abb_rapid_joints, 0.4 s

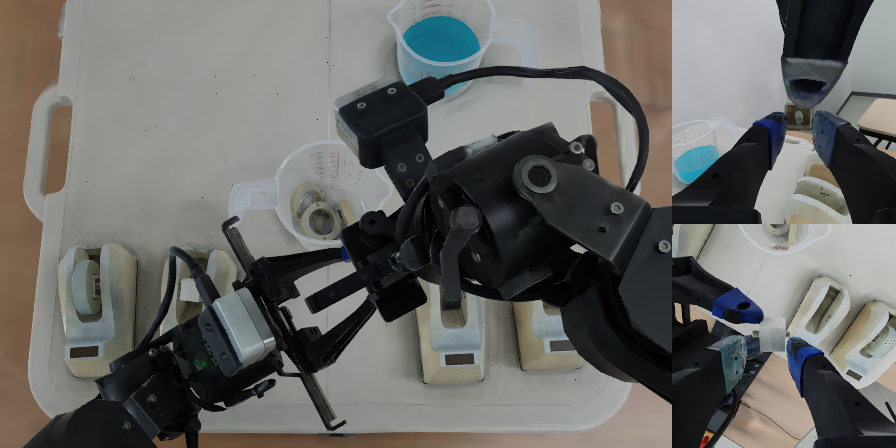R joints 55 30 -67 95 63 -27 -79, 296 -39 193, 14 21 -97, 49 -86 -11, 25. L joints -20 -17 55 44 -8 -20 -62, 294 -27 175, 45 -87 21, -87 -48 -8, 17. Camera 157 -10 733, 29 3 -96, 0 -100 -3
T_ROB_R: MoveAbsJ [55.1,29.6,-66.9,94.9,62.9,-27.4,-79.1], vmax, fine, tool0;
T_ROB_R: g_MoveTo 25.0;
T_ROB_L: MoveAbsJ [-20.5,-17.1,55.1,43.5,-8.1,-19.8,-62.3], vmax, fine, tool0;
T_ROB_L: g_MoveTo 17.0;

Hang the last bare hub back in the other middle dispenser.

T_ROB_R: MoveAbsJ [55.6,29.8,-67.4,94.5,63.4,-27.4,-78.7], vmax, fine, tool0;
T_ROB_R: g_MoveTo 0.0;
T_ROB_L: MoveAbsJ [-20.5,-17.1,55.1,43.5,-8.1,-19.9,-62.2], vmax, fine, tool0;
T_ROB_L: g_MoveTo 0.0;
